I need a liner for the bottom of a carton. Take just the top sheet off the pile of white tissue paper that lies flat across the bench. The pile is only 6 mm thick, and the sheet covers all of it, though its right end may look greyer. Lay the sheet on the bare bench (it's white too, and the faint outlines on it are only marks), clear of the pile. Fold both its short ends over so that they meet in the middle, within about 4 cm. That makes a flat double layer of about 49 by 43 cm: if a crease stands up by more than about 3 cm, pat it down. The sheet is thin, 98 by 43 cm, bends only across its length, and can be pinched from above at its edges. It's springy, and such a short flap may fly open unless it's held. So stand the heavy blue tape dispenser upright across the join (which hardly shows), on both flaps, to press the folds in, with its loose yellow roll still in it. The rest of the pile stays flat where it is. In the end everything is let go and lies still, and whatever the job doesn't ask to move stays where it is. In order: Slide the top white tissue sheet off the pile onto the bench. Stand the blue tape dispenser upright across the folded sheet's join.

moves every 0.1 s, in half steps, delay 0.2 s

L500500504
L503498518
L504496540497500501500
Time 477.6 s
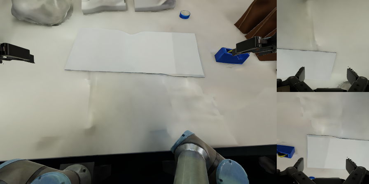C562 R597584331498587549400500495087 L415584319498587549400500495088

L505494564494500501500
L503498586492502502500
L502504607491502504500
L500514627489502503500
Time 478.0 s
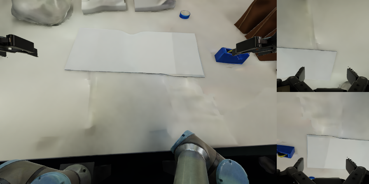C562 R597584331498587549400500495087 L416583329498589546400500496088

L496526643489502503500
L491544656487502502500
L483564668487502502500
L476584676486502501500
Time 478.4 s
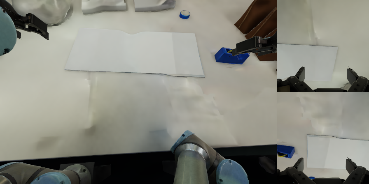C562 R597584331498587549400500495087 L415588354497592539400497497088

L468606678486502501500
L459628674486502501500
L451648667486502501500
L445664654487502499500
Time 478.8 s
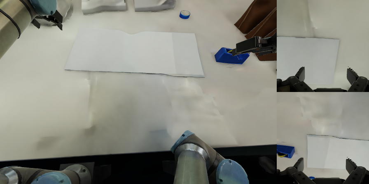C562 R597584331498587549400500495087 L410606387497595531400497499088

L442676640487502499500
L437682621488502497500
L436682604488502497500
L439678584488502497500
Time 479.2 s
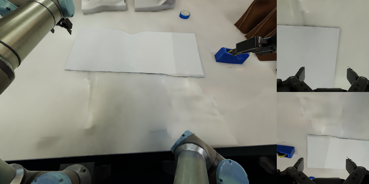C562 R597584331498587549400500495087 L400637413498597522400497500088

L445666567489500498500
L451648550492500498500
L459624536495500497500
L469592523
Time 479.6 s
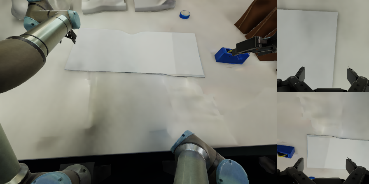C562 R597584331498587549400500495087 L389668427499599516400499501088

L482556515498500499500
L491524506
L496506502
hold
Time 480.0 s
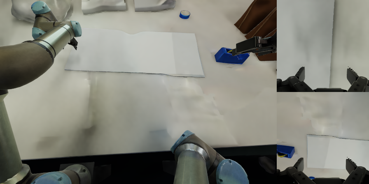C562 R597584331498587549400500495087 L385681430500599514400500501088

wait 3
R502500504
R510496513
R523492531497500501500
R537490551494502501500
R549492570492502502500
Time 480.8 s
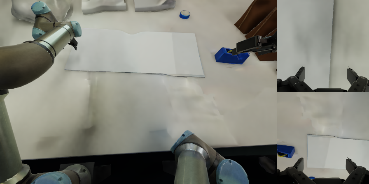C562 R598583333498587548400500495087 L385681430500599514400500501088

R559496588491502504500
R567502605491500504500
R571516621489502503500
R575530638487502502500
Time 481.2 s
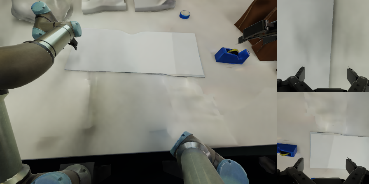C562 R608582348496590543400498496087 L385681430500599514400500501088

R575548652487502502500
R573568664487502502500
R566592672486502501500
R558614677486502501500
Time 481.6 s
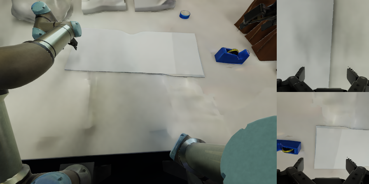C562 R622590375496593536400496498087 L385681430500599514400500501088

R549634676487502499500
R538652671487502499500
R526668664487502499500
R514678649487502499500
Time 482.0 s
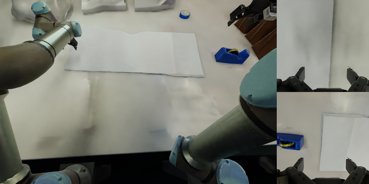C562 R632613407497596528400497499087 L385681430500599514400500501088

R503684636488502497500
R493684618488502497500
R487678602490502496500
R482664583492502498500
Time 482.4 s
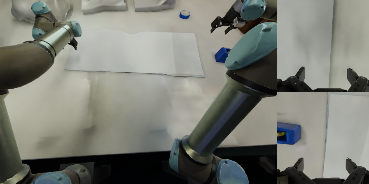C562 R633647433498598520400498501087 L385681430500599514400500501088

R481644566492500498500
R481620550494500499500
R486592534
R490556520
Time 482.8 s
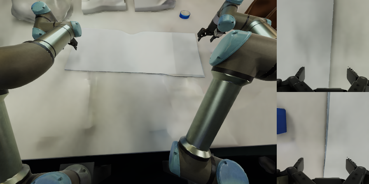C562 R630674446499599515400499501087 L385681430500599514400500501088

R495524509
R498506503
hold
hold
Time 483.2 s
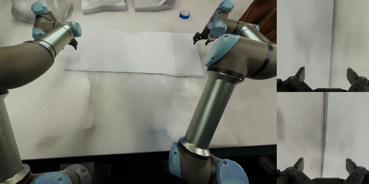C562 R629681448500599514400499501087 L385681430500599514400500501088

hold
hold
R497506501498500499465 L500506500500500500465
R497510501498500499465 L497512501500500500465
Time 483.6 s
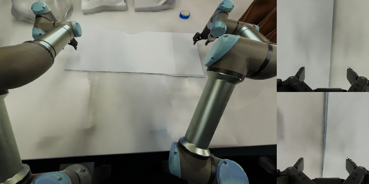C562 R629681448500599514400499501087 L385681430500599514400500501088

R496514500498500499465 L496514500500500500465
R498512499500500500481 L496514500500500500482
R497512498 L497512498
R497512498 L498512499
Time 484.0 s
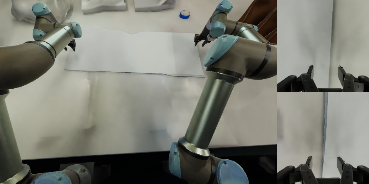C562 R629683449500599514400500501052 L385683430500599514400500501053

R497512498 L497510498
R498510499 L498508499
R498510499 L498508499
R498508499 L498508499
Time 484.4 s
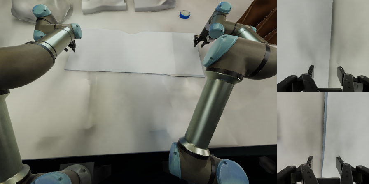C562 R628684448500599514400500501052 L384684430500599514400500501053

R498508499 L498508499
R497508498 L498506499
R497508498 L498506499
R497508498 L498508499
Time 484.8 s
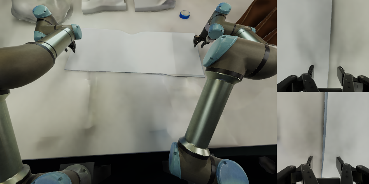C562 R628685449500599514400500501052 L384685430500599514400500501053

R498508499 L498508499
R498508499 L498508499
R498508499 L498506499
R497506498 L498508499
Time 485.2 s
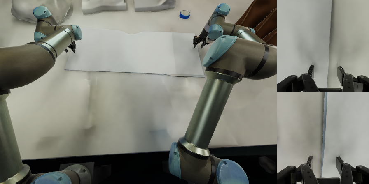C562 R628686448500599514400500501052 L383686430500599514400500501053

R497508498 L498506499
R497506498 L498506499
R498504499 L500504500
L500504500
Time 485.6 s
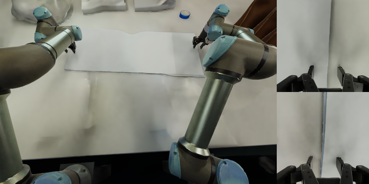C562 R628687448500599514400500501052 L383687430500599514400500501053

hold
hold
hold
R500500500500500500460 L500500500500500500460
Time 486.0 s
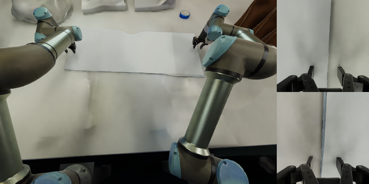C562 R628687448500599514400500501052 L383688430500599514400500501053

R500500500500500500460 L500500500500500500460
R500500500500500500460 L500500500500500500460
R500498496498502499464 L500500500499500502464
R502500497498500499480 L499502497497500501481
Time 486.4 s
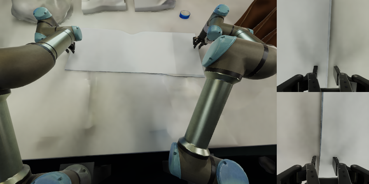C562 R627687448500599514400500501020 L383687430501599515400501501020

R499500497500500500488 L499502497497500501488
R499500497500500500492 L501502498500500500492
R500500500500500500492 L500502500500500500492
R501500498499500502492 L500502500500500500492
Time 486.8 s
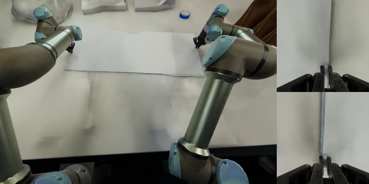C562 R627687448501599514400500502009 L383688430500599514400500501009

hold
hold
hold
hold
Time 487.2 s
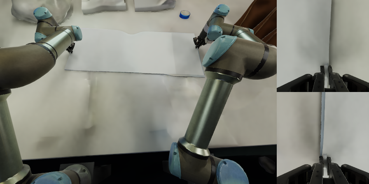C562 R627687448500599514400500502009 L383688430500599514400500501009

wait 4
R499488497 L502490497
R498476496 L501478494
R496466495 L502466492
R497462498 L505460496
R495460497 L505462496
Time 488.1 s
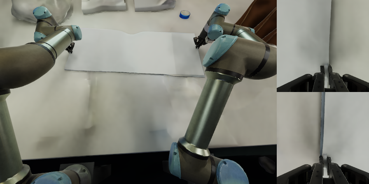C562 R627684447500599513400499502009 L383685429500599514400500501009

R495460497 L505462496
R495460497 L505462496
R495462497 L505462496
R497472498 L506474499
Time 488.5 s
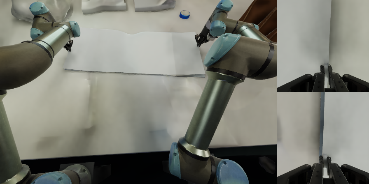C562 R626678446500599513400499502009 L383679428500599513400500501009

R496474495 L506474494
R495474490 L506472490
R495466485 L506466483
R493466484 L506466483
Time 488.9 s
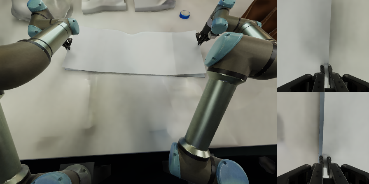C562 R626674445500599513400500502009 L384675427500599514400500501009

R495466485 L506466483
R495468485 L505466484
R495466485 L505468484
R495466485 L505468484
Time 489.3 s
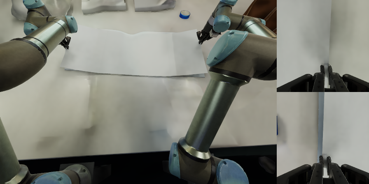C562 R625669442500599513400500502009 L385670423500599514400500501009

R496468483 L507470481
R497472482 L506472478
R495474481 L506474475
R495474481 L505472477
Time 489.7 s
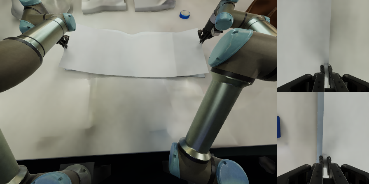C562 R624664439500599513400500501009 L385665420500599513400500501009

R495474481 L505472477
R495474481 L506474475
R497474482 L506474475
R497472482 L506474475
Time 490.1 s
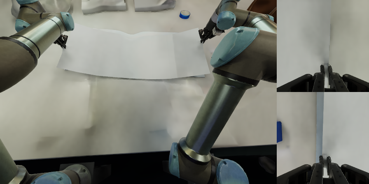C562 R623661435500599513400499501009 L386661415500599513400500501009

R498480487 L504480486
R498486485501498498492 L503488480
R498490480 L502490478
R499488476 L503488469
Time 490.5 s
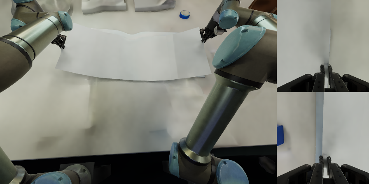C562 R622658432500599513400500501009 L386659411500599513400500501009

R500488477 L502488471
R500488477 L500488469502498501492
R499488476 L500488469
R499488476 L498488468
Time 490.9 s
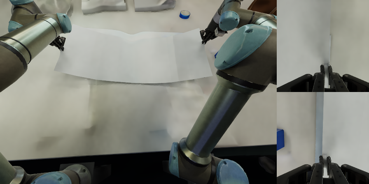C562 R621657427500599513400500501009 L387658406500599513400500501009

R499488476 L500488469
R501490475 L498490468
R500492474 L498492468
R500494474502498501492 L498494468
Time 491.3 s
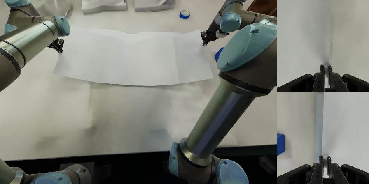C562 R621656422500599513400500501009 L387657400500599514400500500009

R499494476 L498494468
R501494475 L498494468500498500492
R501494475 L498496468
R501494475 L500496469
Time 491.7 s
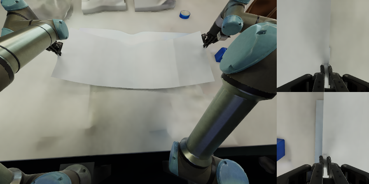C562 R621656417499599513400500500009 L386657394500599514400500500009

R499494476 L499496467
R501494484 L499494478
R501494484 L498494480
R500494481 L499494478
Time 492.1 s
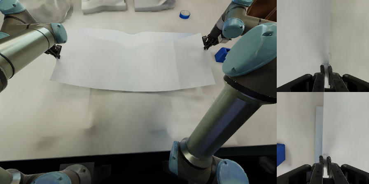C562 R620656412499599513400500500009 L386657388500599513400500499009

R499494476 L498494468
R500494477501498498492 L498494468
R501494475 L499496467501498498492
R501494475 L500496469
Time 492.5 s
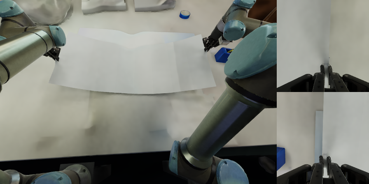C562 R620656408499599513400500499009 L386656383500599513400500499009

R500494474 L500496469
R499496476 L498494468
R501494484 L499494478
R502496485 L499494478
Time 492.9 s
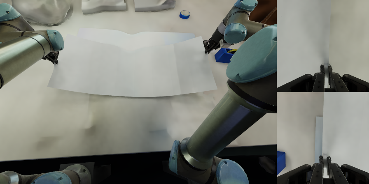C562 R620656403500599513400500499009 L386657377500599513400501499009

R502494482 L500496477
R500496474 L498496468
R500494474 L498496468502498501492
R500496474502498501492 L498496468
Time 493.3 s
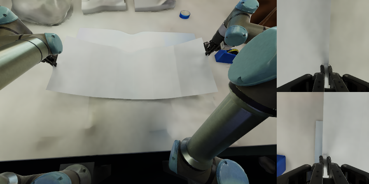C562 R620656399500599513400500499009 L386656373500599513400501499009

R500494477 L498496468
R500494477 L500496469
R499494476 L498496468
R501496484 L499496478
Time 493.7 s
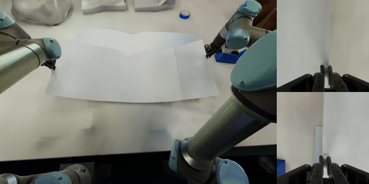C562 R619656394499599513400499498009 L386656367500599514400500498009

R501496484 L498496480
R500496481 L500496477
R500494474 L498494468
R500494474 L499494467
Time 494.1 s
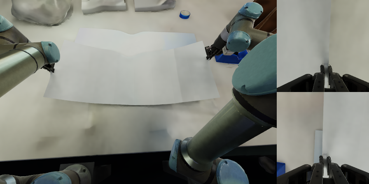C562 R619656390499599513400499498009 L386656362500599514400500498009

R501496475501498498492 L498496468
R499496476 L500498469500498500492
R500496477 L500496469
R501494475 L498496468
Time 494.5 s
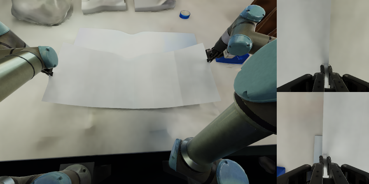C562 R619656385499599513400500497009 L385656356500599514400500498009

R501496484 L499496478
R501496484 L499496478
R500496481 L500496477
R500496474 L498496468
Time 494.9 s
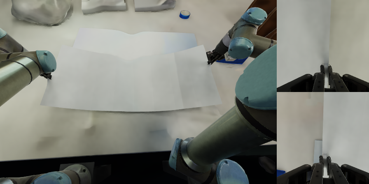C562 R619656382500599513400500497009 L385656351500599513400500497009

R500494474 L498496468
R500496477 L498496468
R500494477503498499492 L500496469
R499496476 L498498468502498501492
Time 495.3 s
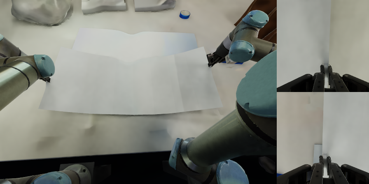C562 R618655376500599513400500497009 L385656345500599513400500497009

R500496474 L499496467
R501496484 L499498478
R501496484 L500496481
R500496481 L500498477
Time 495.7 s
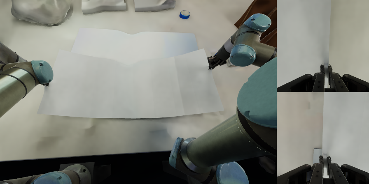C562 R618656372500599514400500496009 L385656340499599514400500496009

R500496474 L498498468
R500496477 L499498467
R499496476 L498498468
R500498474 L499496467
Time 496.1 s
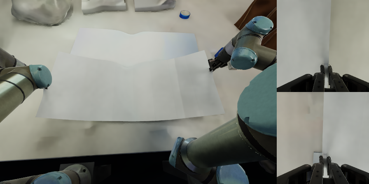C562 R618655368500599514400500496009 L385656335499599514400500496009

R500496474500498500492 L498498468500498500492
R501496475 L499498467
R501496484 L499498478
R499498483 L499498478
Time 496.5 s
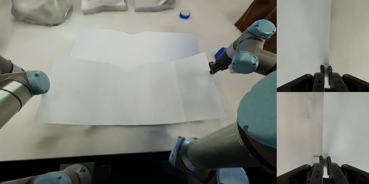C562 R617655363499599513400500495009 L385656329499599514400500495009

R497500482 L500500477
R499500476 L501500468
R499498476 L501500468
R500498474 L499500467
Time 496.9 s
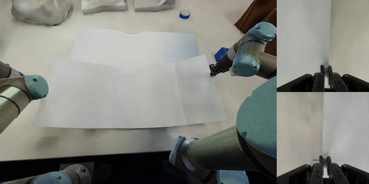C562 R617656359499599513400500495009 L385657324499599514400500495009

R500498474 L499500467
R500500474 L499500467500498500492
R499498476503498499492 L501500468
R499498486 L501500479
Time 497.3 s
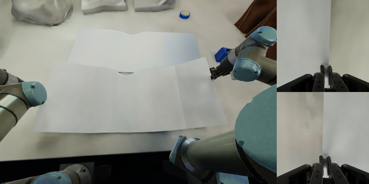C562 R617656354499599513400500495009 L385657318499599514400500495009

R499498483 L501500479
R498498477 L501500475
R497498470 L502500466
R497500470 L502500466
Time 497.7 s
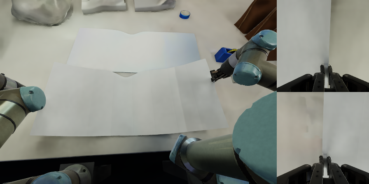C562 R616657350499599514400500494009 L385657314499599514400500494009

R497500470 L501500468
R496500469 L501500468
R497500470 L501500468
R497500470 L503502469
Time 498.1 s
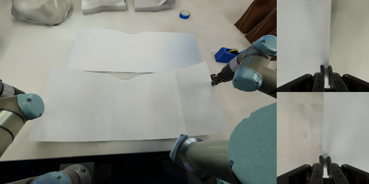C562 R615657344499599514400500494009 L385658308499599514400500494009

R498498480 L501500479
R491496488 L507498488
R487494490 L512494491
R484494488 L516494489
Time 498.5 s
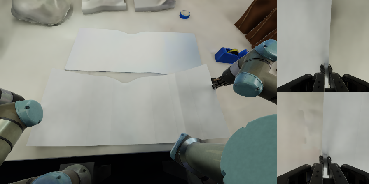C562 R615657340499599514400500494009 L385658304499599514400500494009

R486494489 L515494488
R485494491 L513494490
R486494492 L512494491
R488494493 L511496493
